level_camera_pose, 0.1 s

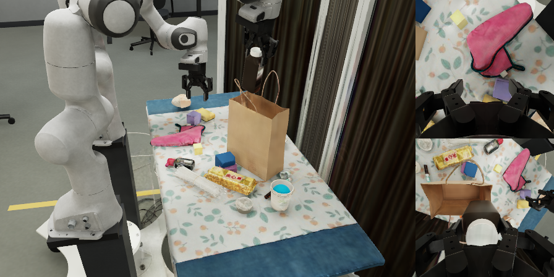R 161 396 1099, -7 98 19, -67 -19 71, 57. L -47 664 1345, -1 97 -22, -89 9 44, 74. Camera 818, 0 55 84, 100 0 0
R540599525493598519433481571057 L488666586499597478411509544074

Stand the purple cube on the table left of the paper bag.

R542598522493598516435483574017 L487675592500599490416505555074
